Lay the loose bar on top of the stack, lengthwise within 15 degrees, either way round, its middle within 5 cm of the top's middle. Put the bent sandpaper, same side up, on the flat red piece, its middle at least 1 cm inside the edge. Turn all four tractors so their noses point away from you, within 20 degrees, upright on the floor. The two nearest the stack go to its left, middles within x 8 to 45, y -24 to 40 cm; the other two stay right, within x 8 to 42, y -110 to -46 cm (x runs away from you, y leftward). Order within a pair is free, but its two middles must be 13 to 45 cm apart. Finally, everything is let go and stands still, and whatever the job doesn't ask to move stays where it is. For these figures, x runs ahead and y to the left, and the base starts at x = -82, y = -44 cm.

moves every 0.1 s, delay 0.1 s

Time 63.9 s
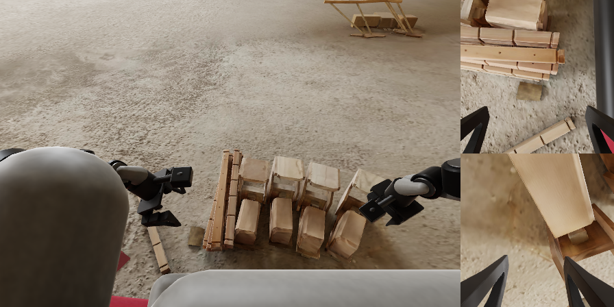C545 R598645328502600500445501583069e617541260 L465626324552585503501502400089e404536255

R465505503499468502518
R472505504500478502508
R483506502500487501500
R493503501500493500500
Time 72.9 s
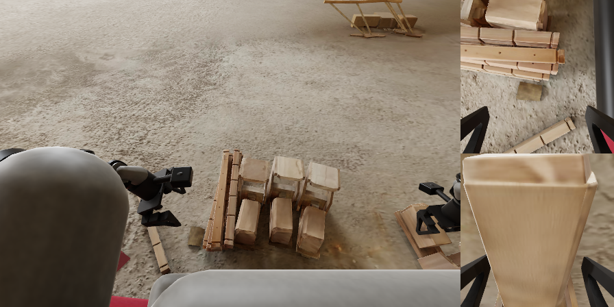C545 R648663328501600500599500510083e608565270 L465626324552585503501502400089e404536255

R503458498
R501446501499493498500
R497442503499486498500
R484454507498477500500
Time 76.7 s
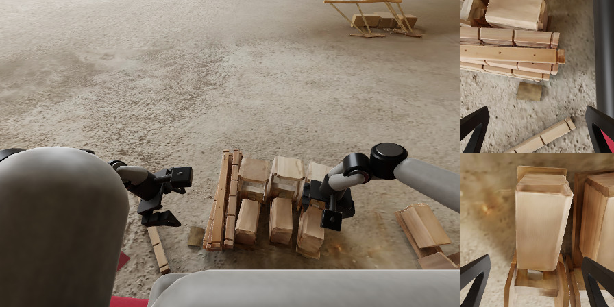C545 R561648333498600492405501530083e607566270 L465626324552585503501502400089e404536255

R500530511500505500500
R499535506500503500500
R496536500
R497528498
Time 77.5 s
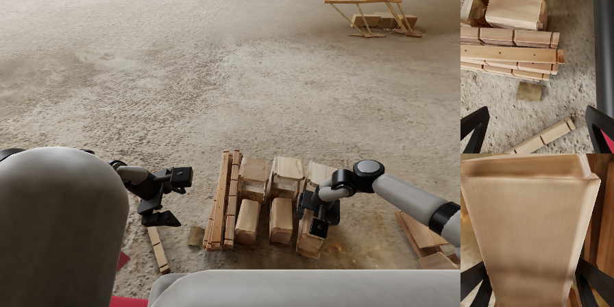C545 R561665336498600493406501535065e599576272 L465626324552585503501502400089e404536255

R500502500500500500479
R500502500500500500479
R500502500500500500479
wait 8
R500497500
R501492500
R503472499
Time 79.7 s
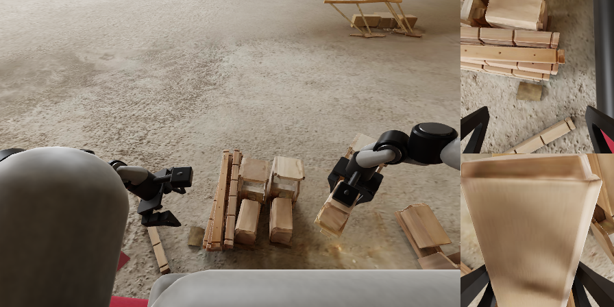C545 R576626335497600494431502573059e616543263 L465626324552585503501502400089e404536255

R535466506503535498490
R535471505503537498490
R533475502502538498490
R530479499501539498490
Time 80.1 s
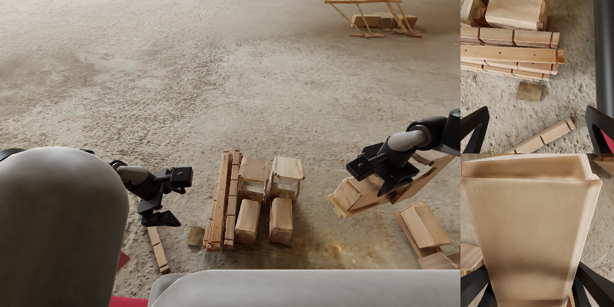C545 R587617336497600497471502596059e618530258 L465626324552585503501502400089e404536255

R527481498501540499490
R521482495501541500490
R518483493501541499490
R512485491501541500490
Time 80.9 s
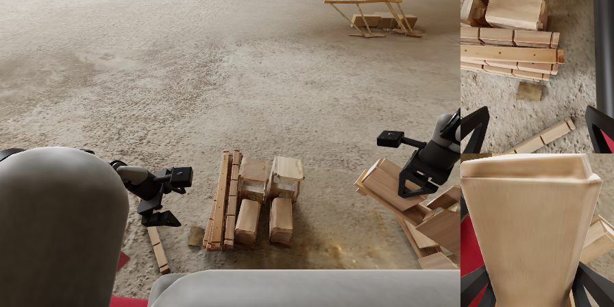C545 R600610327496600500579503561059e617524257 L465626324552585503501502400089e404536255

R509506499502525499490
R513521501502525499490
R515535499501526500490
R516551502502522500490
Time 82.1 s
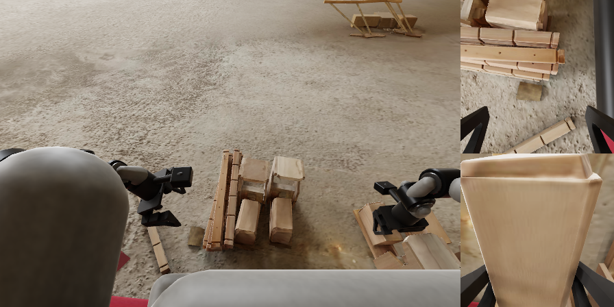C545 R610660326500600504599499510059e612556266 L465626324552585503501502400089e404536255

R500504506
R502503504
R502503504
R501501505
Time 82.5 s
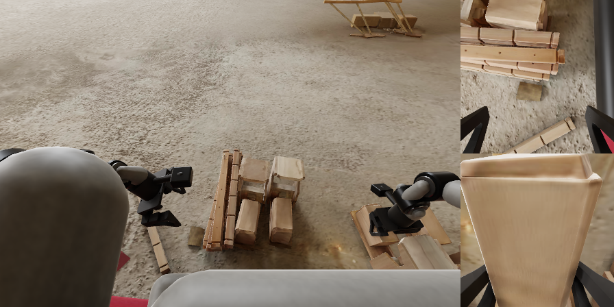C545 R610664326500600504599499511059e611558266 L465626324552585503501502400089e404536255

R501498505
R501496505
R502496505
R503496504
R503496504
R503497503
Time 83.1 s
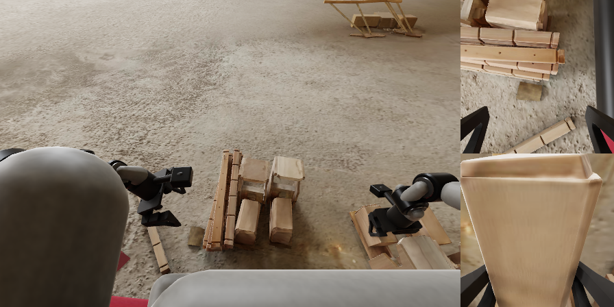C545 R609664326500600505599500511059e611559267 L465626324552585503501502400089e404536255

R502498503
R500499503
hold
hold
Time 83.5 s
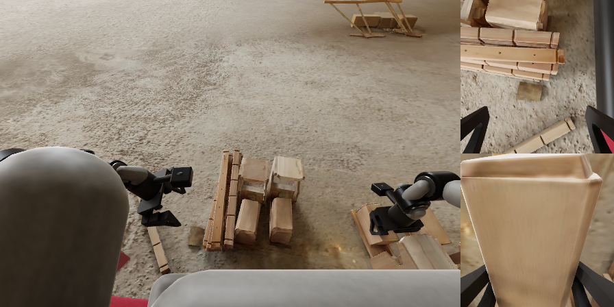C545 R610663327500600505599499510059e611559267 L465626324552585503501502400089e404536255

hold
R500505500
R500510500
R499509500500500500526
R498506498500500500526
R499505498499500500521
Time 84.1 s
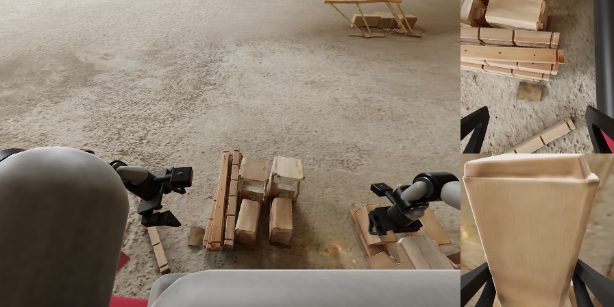C545 R610664328500600506599499510071e611560267 L465626324552585503501502400089e404536255

R497506495
R497506495
R496507494
R497506495
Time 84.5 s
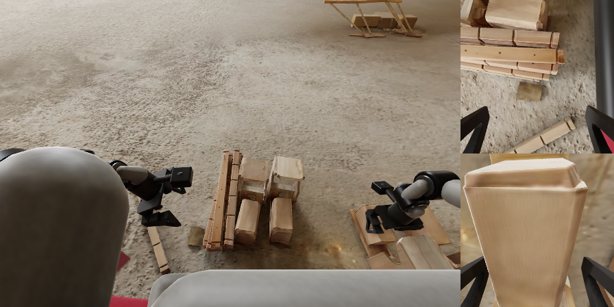C545 R611664329501600507600499510083e611559267 L465626324552585503501502400089e404536255

R498501497 L498510503
R499496497 L496518506
R500478497499498500500 L494538510499500499500
R501462497499496500500 L495550514499501497500
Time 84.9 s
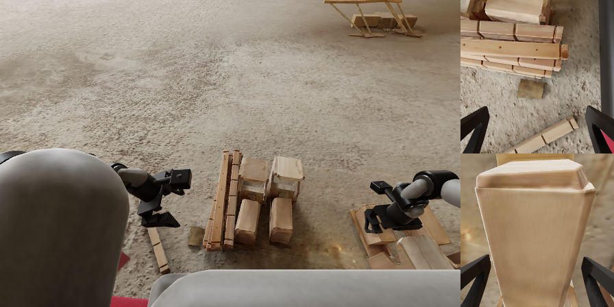C545 R609663329499600507599500511083e611558267 L463631326552585503502502400089e405541256

R509453502498486498491 L500562509498500498500
R515453506497476497491 L508564504499500500500
R512448508497479498495 L514559502
R508443507497487498500 L514553502
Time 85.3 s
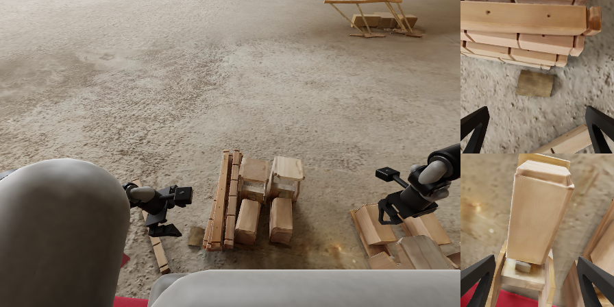C545 R612643330499600502593500536074e614544265 L462658329551586502502501400089e410563257

R507454506498492499500 L510537502499500498500
R506469504499496499500 L508524501
R503488498 L505510502
R500498497 L503503502
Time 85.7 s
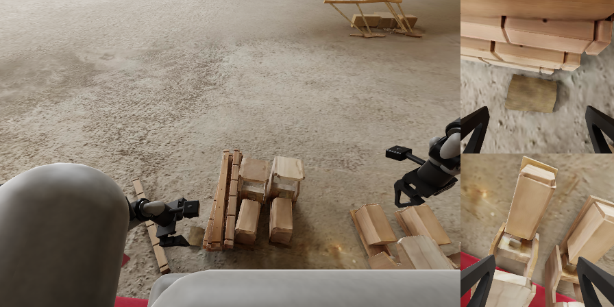C545 R614629333501600501591499542074e615535265 L464668329552585501502500400089e415574258

R500502497
R501502497
R500501497
R500501498
hold
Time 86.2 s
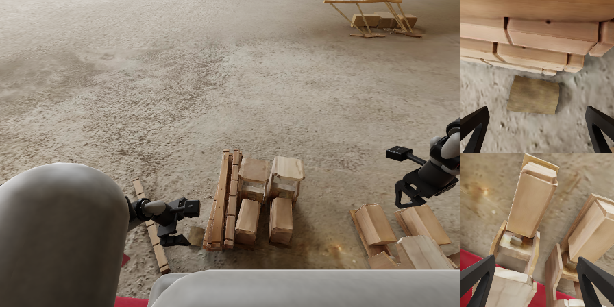C545 R614628332501600500590499543074e615535264 L465669330553585501502500400089e416575258

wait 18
L502505501500503501500
L504507502500506501500
L507514504500509500500
L509519507500510499500
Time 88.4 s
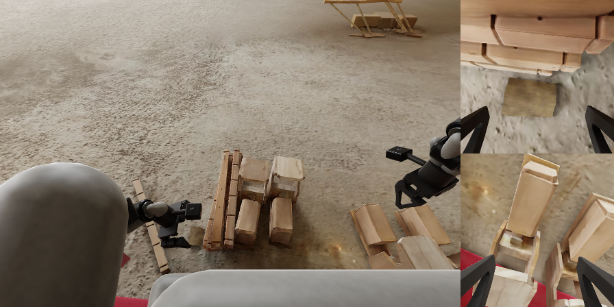C545 R614628332501600500591499543074e615535264 L466673329552586496494499400089e419578260

L508521506500506499500
L507519506501503499500
L504513505
L501509504
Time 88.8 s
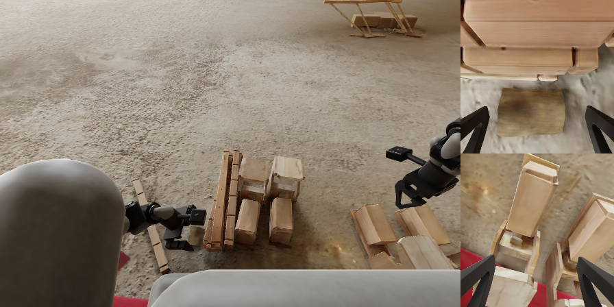C545 R614628332501600500591499543074e615535264 L468681329552585492488499401089e425584263

L500503505501500500495
L499501504501500500495
L500499504501500500492
L499499503501500500492
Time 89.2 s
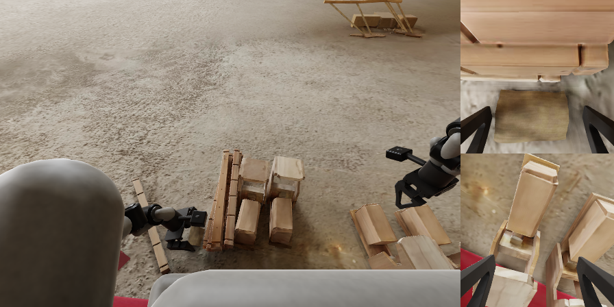C545 R614628332501600500591499543074e615535264 L468682330552585493487499401082e426585264

L499499503501500500492
L499499503501500500492
L499499503500499501492
L499500503500500501492
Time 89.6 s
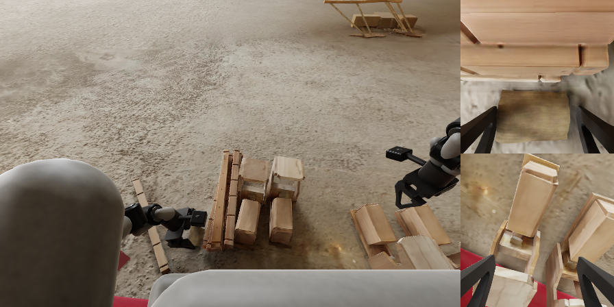C545 R614628332501600500591499543074e615535264 L468682330552585493487499401070e426585264

L500500501500500500492
L500501500500500500492
L500502499500500500492
L500502499500500500495
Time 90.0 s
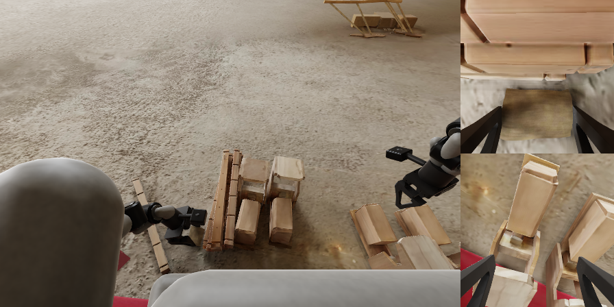C545 R614628332501600500591499543074e615535264 L468681331552585493487500401063e426584264

L500502499500500500495
L500502499500500500506
hold
hold
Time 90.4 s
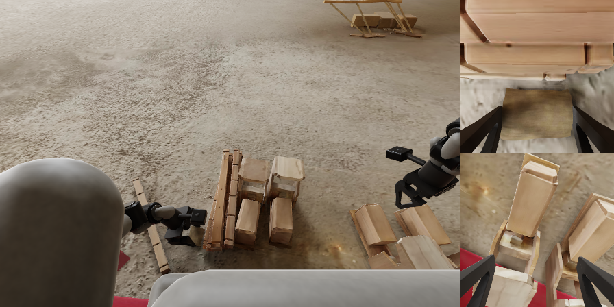C545 R614628332501600500591499543074e615535264 L468681331552585493487500401063e426584264

hold
L500498500
L500494500
L491483498501496501500
L482475495501493501500
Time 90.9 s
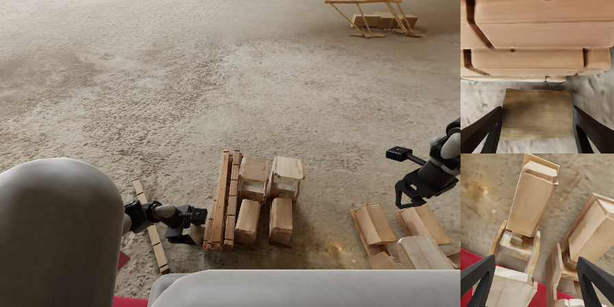C545 R614628332501600500591499543074e615535264 L468677331552585495488501401063e422581262

L460475489502487503500
L445480483501482504500
L434490477497481503500
L431495478495482502500
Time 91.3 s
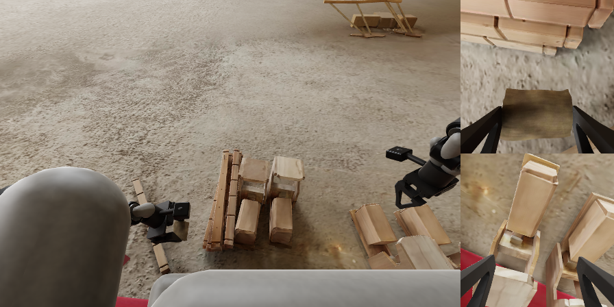C545 R614628332501600500591499543074e615535264 L454668328551586507506504400063e412571256

L432501477495484501500
L434505476495485500500
L435511476496484500500
L438514477499483499500
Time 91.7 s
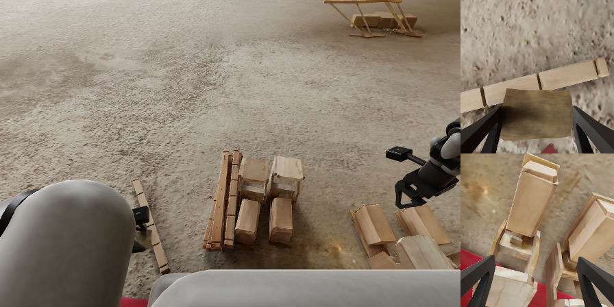C545 R614628332501600500591499543074e615535264 L428667320548586513529498404063e407561251

L447520479501483499500
L453526479502484499500
L474525487502490499500
L493524493501495498500
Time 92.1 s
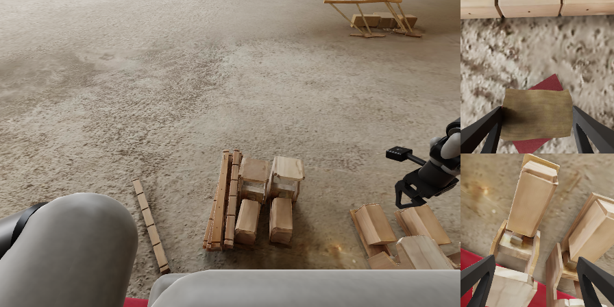C545 R614628332501600500590499543074e615535264 L405674313544586525549500413063e407564248

L505516500
L503511500
L502505500
L501502500
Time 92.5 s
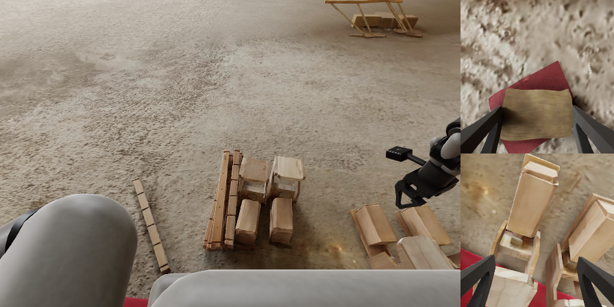C545 R614628332501600500591499543074e615535264 L405680311544585527552500414063e410571247

hold
hold
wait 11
L500501500500500500517
L500501500500500500517
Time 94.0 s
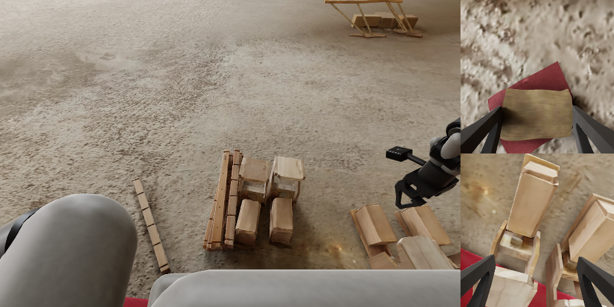C545 R614628332501600500591499543074e615535264 L405680312545585527552500414068e410571247

L500501500500500500511
hold
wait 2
L500498500
L500495500
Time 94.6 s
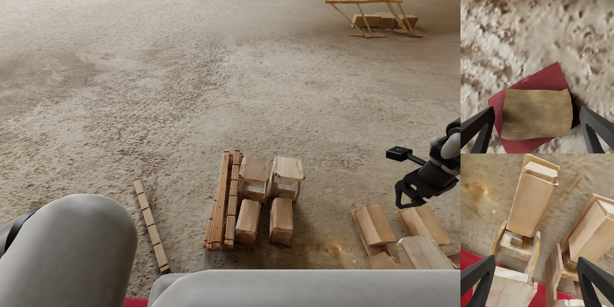C545 R614628332501600500591499543074e615535264 L405680312545585527552500414079e410570247

L501484504501504503500
L501477506502507506500
L502477517505517513495
L502481524507526519495
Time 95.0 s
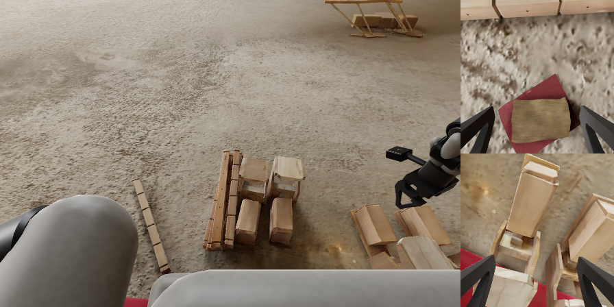C545 R614628332501600500590499543074e615535264 L407673314542588524539507408077e407564248

L508482532509531520492
L510483532509531519492
L513485531509532518492
L520485530508533517492
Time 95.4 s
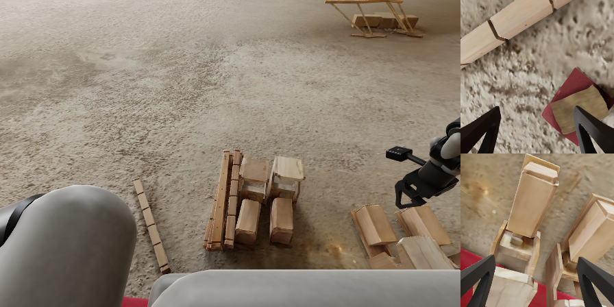C545 R614628332501600500591499543074e615535264 L410667325525595519490522403065e406561252

L523486526506534516493
L524486525505535516500
L524490522503535518500
L526491521501535519500
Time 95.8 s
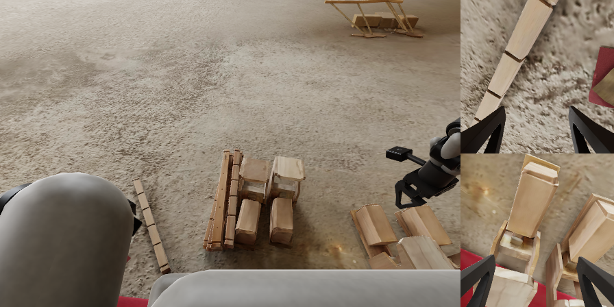C545 R614628332501600500591499543074e615535264 L418662335509598515440517422058e408563256

L526496517499531517500
L523499516499528515500
L515504511500516509500
L509507506500506503500
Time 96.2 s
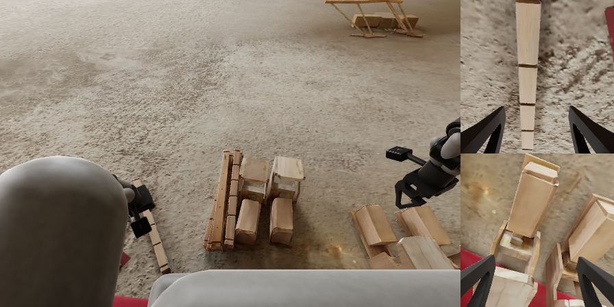C545 R614628332501600500591499543074e615535264 L426661339495599513415502448058e411566261

L500507501
L499503500
hold
hold
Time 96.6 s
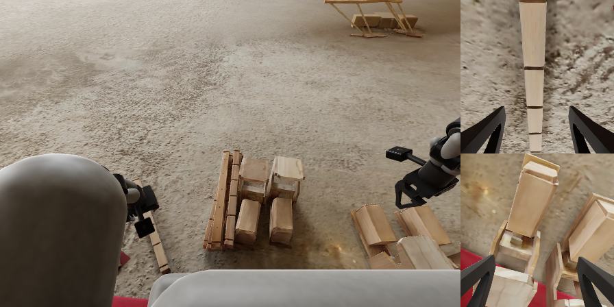C545 R614628332501600500591499543074e615535264 L427663340493599512413500450058e413569262

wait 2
L501507501
L501513501
L503526500
L505535501
L506536500
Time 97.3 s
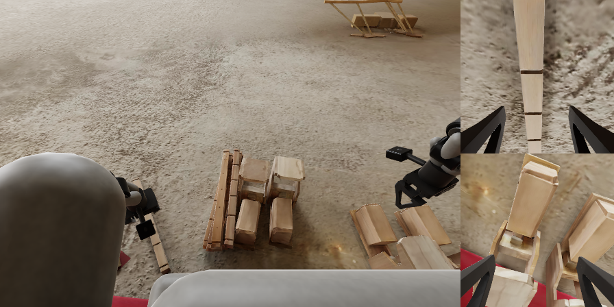C545 R614628332501600500591499543074e615535264 L426671341491599512413498451058e417573264

L507533500
L505524500
L504516500
L502507502501500499460
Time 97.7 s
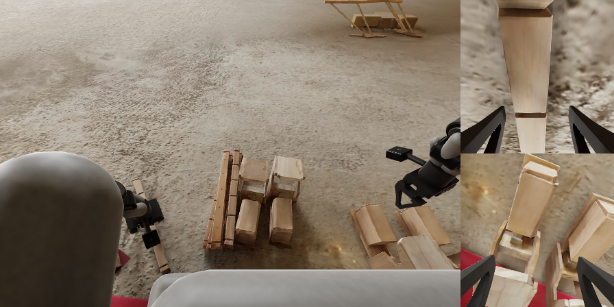C545 R614628332501600500591499543074e615535264 L427681340492599512413499451058e422579266

L501502502501500499460
L500501501500500500464
L499501501500500500483
L500501501500500500483
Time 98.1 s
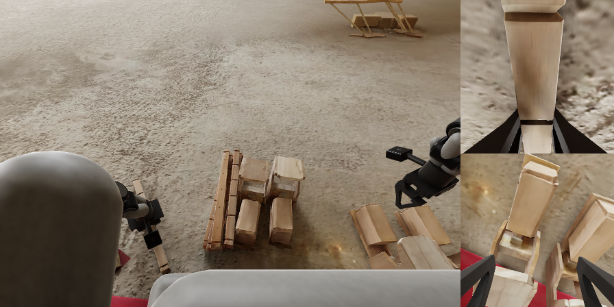C545 R614628332501600500591499543074e615535264 L428682340493599512413500451025e423580267

L500501501500500500483
L500501500
L499501500
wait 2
L500498500
L499494500
L507482503500502500490
L513472504500505500490
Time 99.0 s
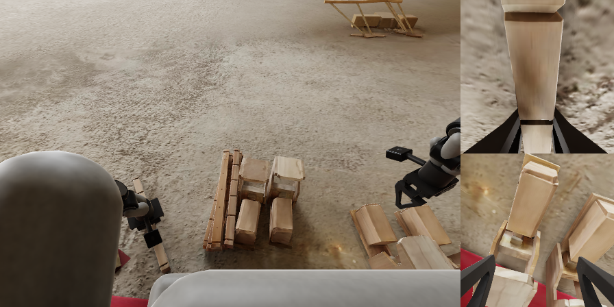C545 R614628332501600500591499543074e615535264 L428680340493599512413500451025e422579267

L531467509500512499490
L543465514500517499490
L553465516501518499490
L556465517501518500490
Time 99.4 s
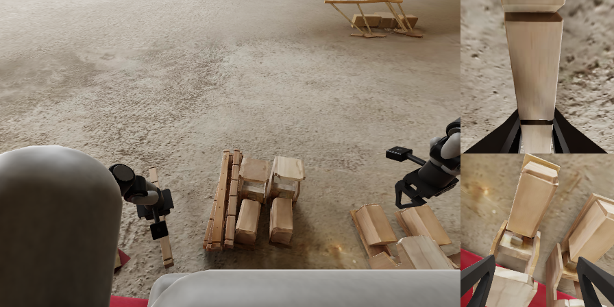C545 R614628332501600500591499543074e615535264 L441668343495599512405499468025e420574269

L560468513500519500490
L561468512500519500490
L563471510501518499490
L565474509502518499490
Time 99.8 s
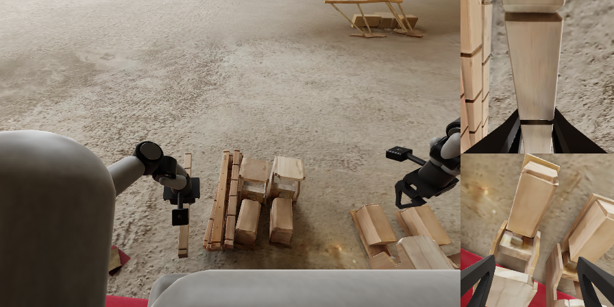C545 R614628332501600500591499543074e615535264 L466655348497599512400498496025e426573277

L562484505501516498490
L560491503501515497490
L537504503501509499490
L519513501501504499490
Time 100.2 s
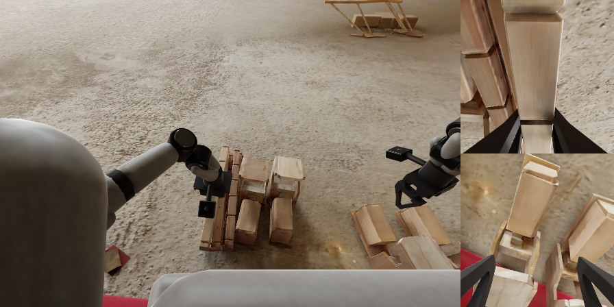C545 R614628332501600500591499543074e615535264 L488651350502599514401499516025e433574284

L507513499
L503511497
L503506498
L503503499
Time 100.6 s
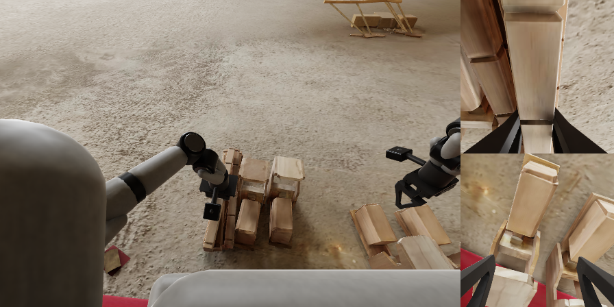C545 R614628332501600500591499543074e615535264 L488654350501599515401499517025e436576284

L503501499
L503501499
L502501499
L502501499
L502501499
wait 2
L501501500500500500526
L501501500500501500526
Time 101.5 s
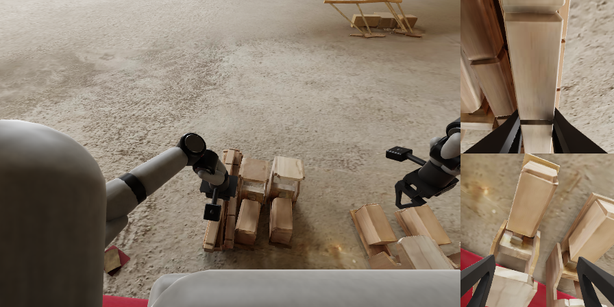C545 R614628332501600500591499543074e615535264 L488655350502599514401499517027e436576284

L500501500500500500521
hold
L498502500
L499502500
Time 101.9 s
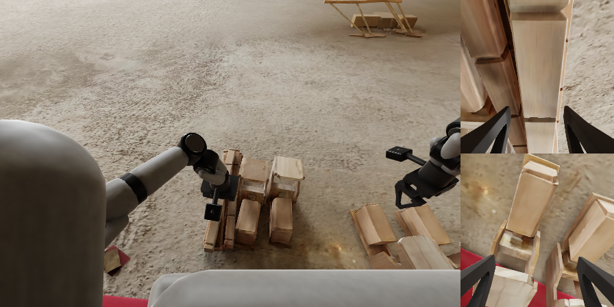C545 R614628332501600500591499543074e615535264 L489654350503599514401500517049e436576284

hold
L499498500
L499495500
L501480500
L500468501
L513456508501501501539
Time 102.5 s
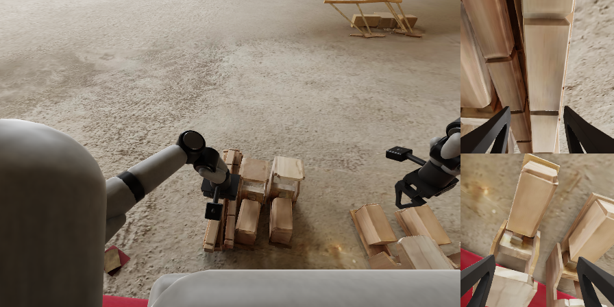C545 R614628332501600500591499543074e615535264 L490648349503599513401501517049e436574286

L526454511501501501539
L547462507501501500525
L561470503501501499506
L567487491
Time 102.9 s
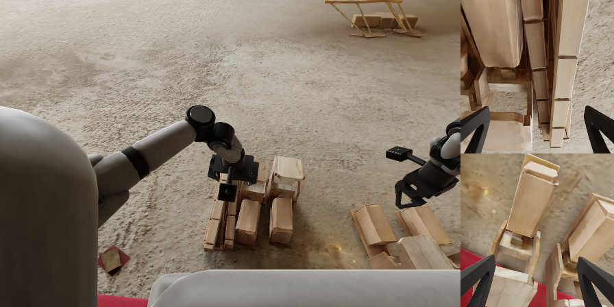C545 R614628332501600500590499543074e615535264 L502634352502599514402500517087e439568291

L566498485499500499500
L562512478498500500500
L559522473498499501500e537509507
L543531476e529507504
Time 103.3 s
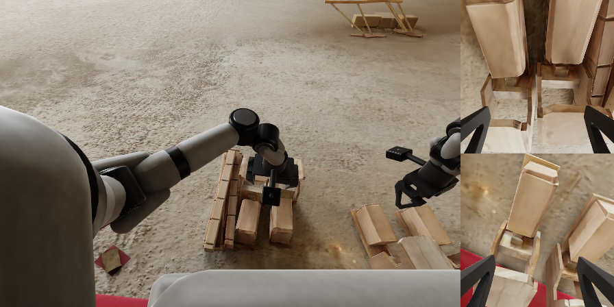C545 R614628332501600500591499543074e615535264 L527634345502599512401500517087e452571295

L528531486499500500500
L512524499
L505524497
L503514497
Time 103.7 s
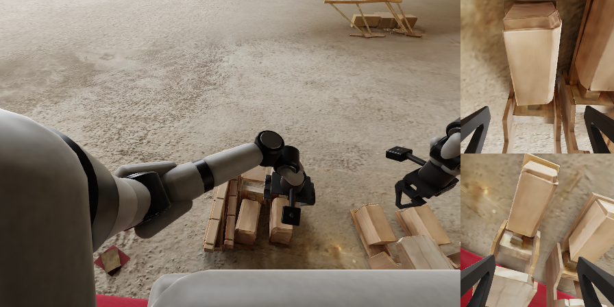C545 R614628332501600500591499543074e615535264 L536646341501599511401500516087e460574296

L503505498
L503502499
L502501499
L501502499
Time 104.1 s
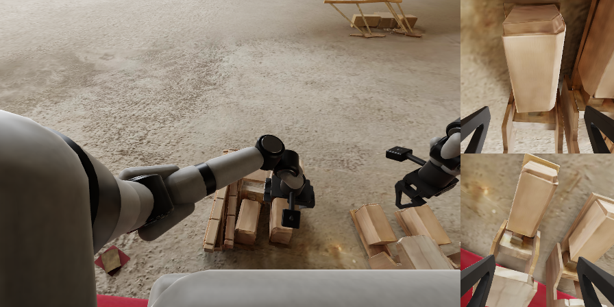C545 R614628332501600500591499543074e615535264 L537647340502599511401500516087e461575295

L501502499
L501502499
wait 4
L501506501500499500500
L501511502
L501522502500498500500
L502529503
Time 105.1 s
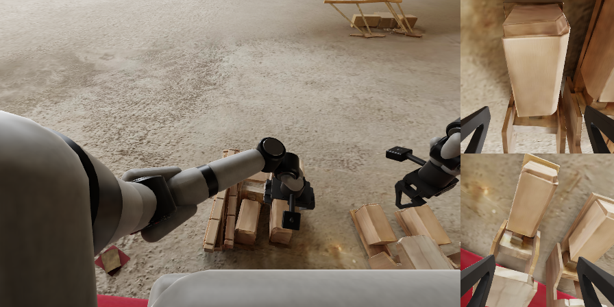C545 R614628332501600500591499543074e615535264 L537652341501599511401499516087e463576295

L502532501
L502531500
L502523500
L502516500
